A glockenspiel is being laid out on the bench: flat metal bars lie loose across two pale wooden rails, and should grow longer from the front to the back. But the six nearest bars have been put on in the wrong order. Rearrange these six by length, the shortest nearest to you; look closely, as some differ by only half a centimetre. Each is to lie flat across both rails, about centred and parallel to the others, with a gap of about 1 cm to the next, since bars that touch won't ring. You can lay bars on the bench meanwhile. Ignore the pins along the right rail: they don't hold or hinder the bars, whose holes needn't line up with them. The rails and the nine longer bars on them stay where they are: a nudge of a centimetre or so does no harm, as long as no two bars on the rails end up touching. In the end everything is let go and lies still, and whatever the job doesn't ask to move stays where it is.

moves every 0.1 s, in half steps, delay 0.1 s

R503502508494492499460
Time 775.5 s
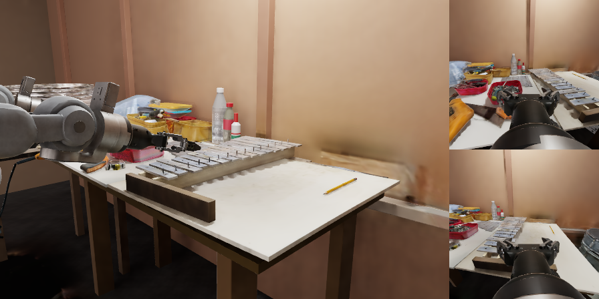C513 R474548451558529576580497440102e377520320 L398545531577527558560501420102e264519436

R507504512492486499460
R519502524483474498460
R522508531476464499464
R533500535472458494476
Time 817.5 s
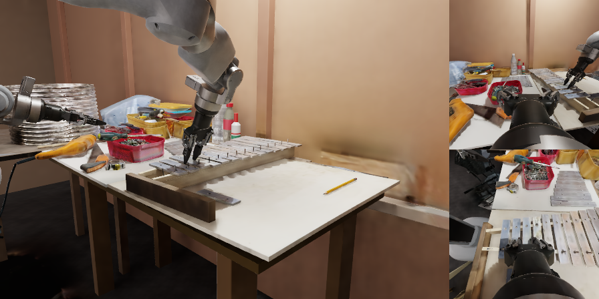C513 R468573502468590530568499574034e479481395 L398545531577527558560501420102e264519436

R499506498
R499506498
R499504498
hold
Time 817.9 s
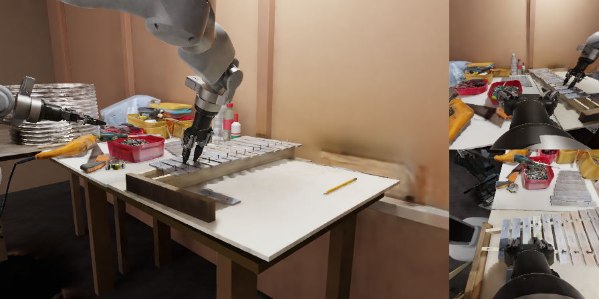C513 R468573502468590530568499574037e479481395 L398545531577527558560501420102e264519436

R500486500
R500470500
R509458483
R521456465
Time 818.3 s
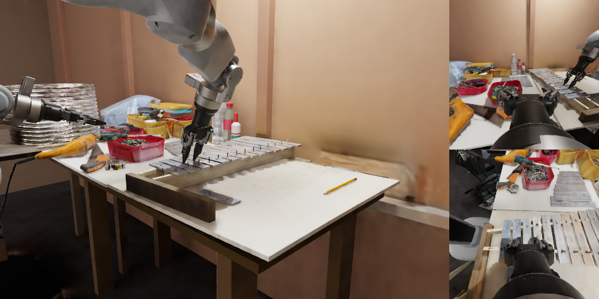C513 R468570502468590530567499574037e480480393 L398545531577527558560501420102e264519436

R541474432
R550486409
R561494390
R563498383
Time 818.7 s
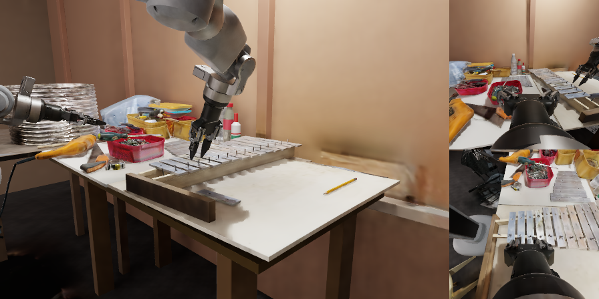C513 R475566490468590530568499574037e482477383 L398545531577527558560501420102e264519436

R560512386
R558526390
R540550415e490520449
R528566439e489530473
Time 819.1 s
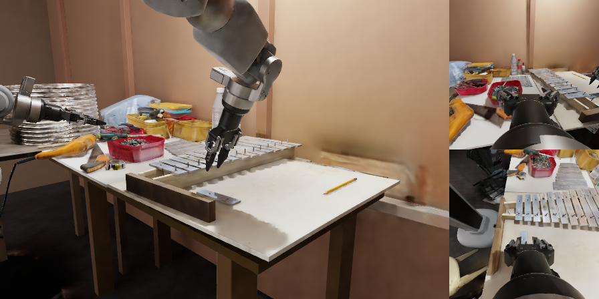C513 R487568469468590531567498574037e483474365 L398545531577527558560501420102e264519436

R509558470
R509544485
R505522496
R500510497
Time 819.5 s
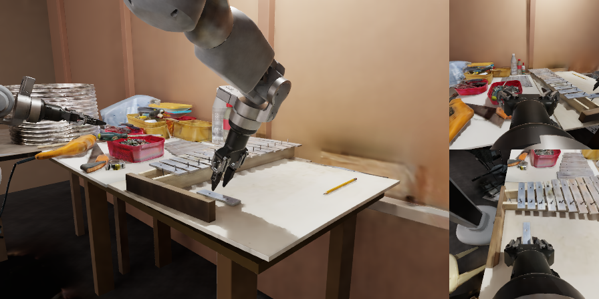C513 R491578461468590530568499574037e481479362 L398545531577527558560501420102e264519436

hold
hold
R500510500
R500520503
R497524502
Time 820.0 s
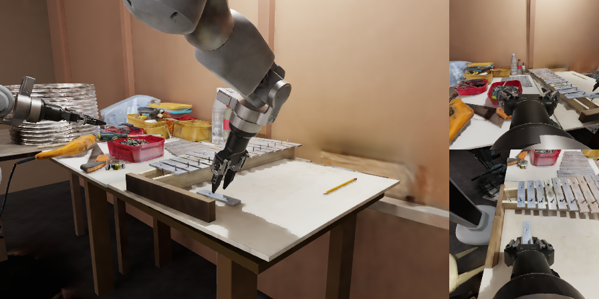C513 R491580461468590530568499574037e481480363 L398545531577527558560501420102e264519436

R498524501
R500518500
R499512498
R499504498500500500478
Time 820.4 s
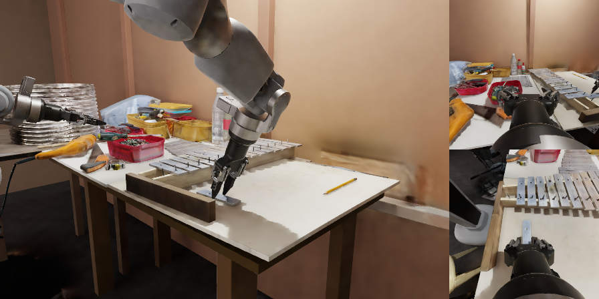C513 R491584461468590530568499574037e481481364 L398545531577527558560501420102e264519436

R500500500500500500478
R500498500500500500484
R500498500500500500486
R500494500500500500486
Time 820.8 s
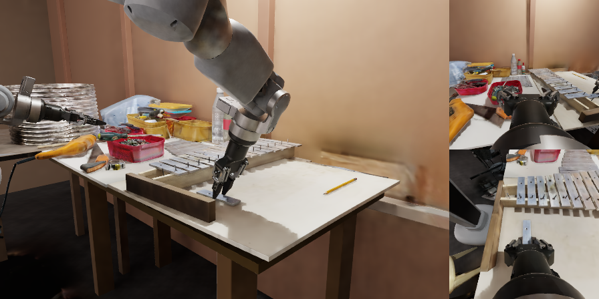C513 R491585461468590530568499574029e481481364 L398545531577527558560501420102e264519436

R500488500500500500486
R500480500
R500476503
R500482503
R498488504
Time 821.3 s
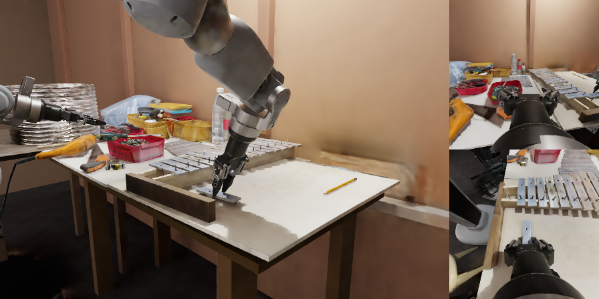C513 R491582461469590530568499574029e481480364 L398545531577527558560501420102e264519436

R500494503
R500494503
R500494503
R500494503
R500494503
R500496503
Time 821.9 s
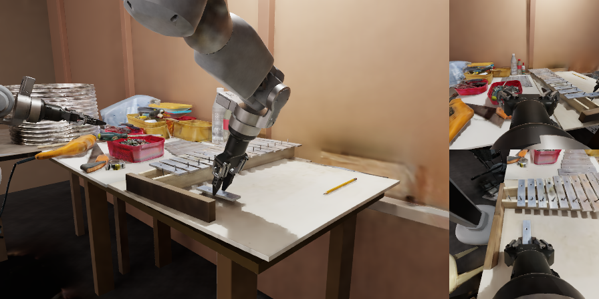C513 R491581461468590530568499574029e481480363 L398545531577527558560501420102e264519436

hold
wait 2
R498486501
R498474501
R489450506
